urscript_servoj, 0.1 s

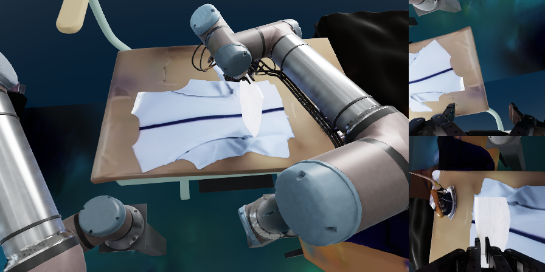R joints 107 -96 105 -95 -121 9, 410 -185 306, 11 -51 -85, -15 84 -52, 9. L joints 116 -121 104 -96 -109 38, 294 500 463, 48 -13 -87, 26 97 0, 88. Camera -177 8 958, 49 -2 -87, -7 -100 -1
servoj([1.8713, -1.6760, 1.8274, -1.6500, -2.1182, 0.1502]) # right
rq_move(228) # right
servoj([2.0217, -2.1049, 1.8088, -1.6773, -1.8951, 0.6579]) # left
rq_move(0) # left

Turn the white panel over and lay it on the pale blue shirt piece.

servoj([1.8756, -1.6746, 1.8321, -1.6467, -2.1197, 0.1560]) # right
rq_move(254) # right
